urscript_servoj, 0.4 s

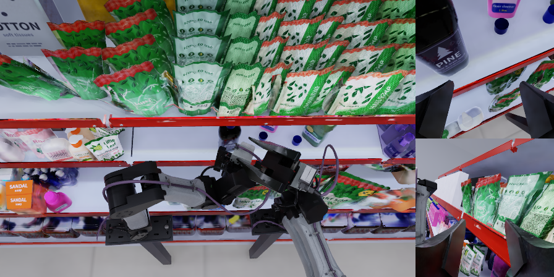R joints 12 8 7 65 -37 29, 91 -90 386, 21 66 72, 80 -54 26, 53. L joints -79 91 36 22 -46 -25, 183 -107 86, 82 -42 -38, -46 -89 0, 86. Camera -232 28 1178, 42 -3 -91, -7 -100 0
servoj([0.2162, 0.1442, 0.1248, 1.1384, -0.6460, 0.5072]) # right
rq_move(101) # right
servoj([-1.3745, 1.5924, 0.6274, 0.3809, -0.8072, -0.4426]) # left
rq_move(3) # left

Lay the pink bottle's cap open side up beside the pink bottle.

servoj([0.2032, 0.1380, 0.1232, 1.1423, -0.6753, 0.5280]) # right
servoj([-1.4189, 1.4085, 0.5715, 0.3069, -0.7501, -0.3815]) # left
rq_move(0) # left
